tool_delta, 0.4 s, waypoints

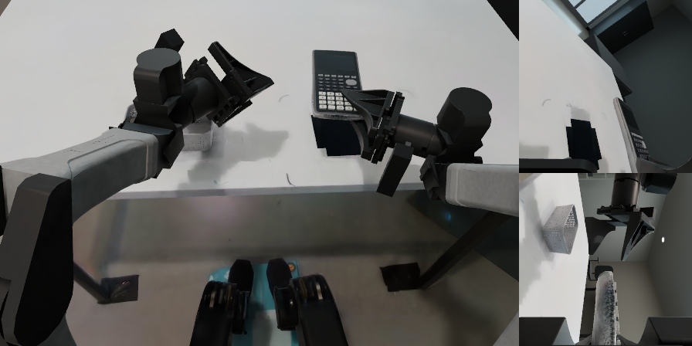R 157 445 495, -91 1 41, 0 -100 3, 20. L -3 442 503, 62 15 77, 50 -83 -24, 73. Camera 614, 0 80 60, 100 -1 0

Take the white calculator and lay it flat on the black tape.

R500500500500500500480 L469518509482478463499
